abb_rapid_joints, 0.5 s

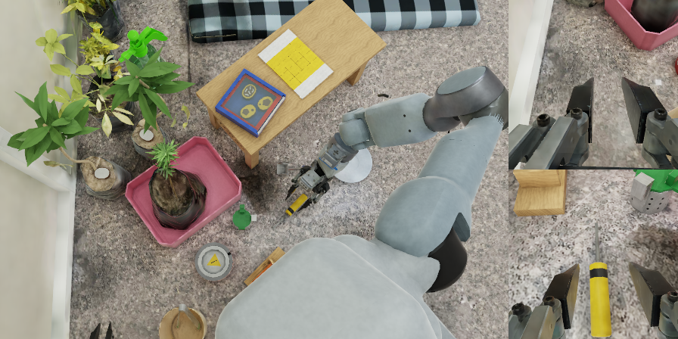R joints -29 27 -66 75 20 30 -30, 220 -234 60, -5 71 -71, 100 8 1, 45. L joints 48 10 55 -119 -56 -19 -6, 271 314 250, 58 -41 -71, -58 -82 0, 23. Camera 96 18 1436, 19 -16 -97, -65 -76 0
T_ROB_R: MoveAbsJ [-29.3,27.4,-66.4,75.4,19.6,30.0,-30.5], vmax, fine, tool0;
T_ROB_R: g_MoveTo 44.6;
T_ROB_L: MoveAbsJ [47.6,10.2,54.7,-119.2,-56.2,-18.7,-6.0], vmax, fine, tool0;
T_ROB_L: g_MoveTo 23.2;

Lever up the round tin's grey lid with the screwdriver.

T_ROB_R: MoveAbsJ [-29.5,27.3,-66.4,75.3,19.4,29.8,-30.4], vmax, fine, tool0;
T_ROB_R: g_MoveTo 45.4;
T_ROB_L: g_MoveTo 23.8;
